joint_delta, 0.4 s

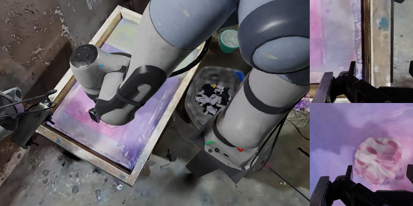R joints 14 2 22 -150 -2 152 24, 348 -49 831, -1 0 -100, -23 97 0, 88. L joints 0 17 -12 -134 -5 140 -26, 452 188 793, -21 -8 -98, -32 95 -1, 88. Camera 12 37 1624, 28 -26 -92, -68 -73 0

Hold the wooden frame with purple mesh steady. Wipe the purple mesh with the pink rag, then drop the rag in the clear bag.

R505504499506484503523500 L494504503505509504485500
